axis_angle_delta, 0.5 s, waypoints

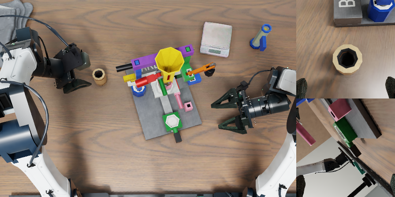R 257 -178 78, -13 92 -36, -49 -38 -79, 91. L 397 236 92, 20 -67 -72, -96 -26 -2, 81. Camera 22 38 925, 33 0 -95, 0 -100 0

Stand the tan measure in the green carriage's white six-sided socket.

right position: 0.0 0.0 0.0
left position: -0.1 -0.1 -0.7; rotation: -0.71 0.71 -0.04 1.1; gripper: 8.1
